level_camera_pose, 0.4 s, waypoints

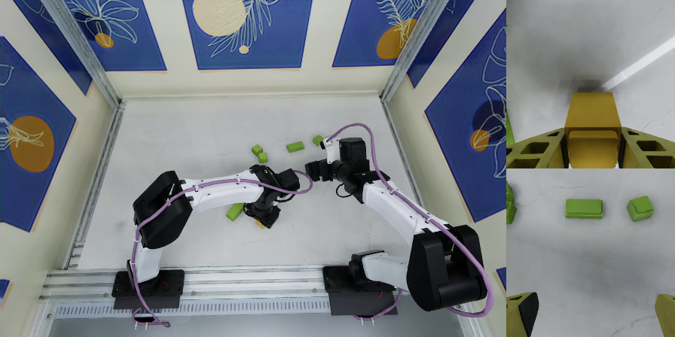R 217 740 456, -21 71 67, 95 0 30, 82. L 18 808 292, 0 100 0, 81 0 -59, 30. Camera 851, -1 86 51, 100 1 0
R554685364479571567595500530082 L505702323500600500581500441030

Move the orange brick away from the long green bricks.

L505705323499600499581500442018
